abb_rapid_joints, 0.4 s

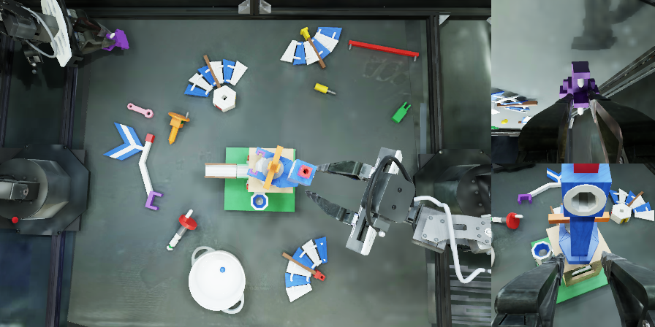R joints 13 -28 49 -68 32 83, 19 -108 212, 30 81 -50, 94 -34 1, 33. L joints 85 3 39 130 -44 98, 336 316 67, 20 -53 -82, 93 37 -1, 13. Camera 2 -4 694, 9 2 -100, 1 -100 -2
T_ROB_R: MoveAbsJ [13.1,-27.9,49.5,-68.3,31.9,83.4], vmax, fine, tool0;
T_ROB_R: g_MoveTo 33.4;
T_ROB_L: MoveAbsJ [85.0,3.2,38.9,130.5,-43.7,97.8], vmax, fine, tool0;
T_ROB_L: g_MoveTo 13.4;

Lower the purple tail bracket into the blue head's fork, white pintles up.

T_ROB_R: g_MoveTo 34.1;
T_ROB_L: MoveAbsJ [82.0,-1.0,42.1,121.7,-47.6,104.1], vmax, fine, tool0;
T_ROB_L: g_MoveTo 0.0;
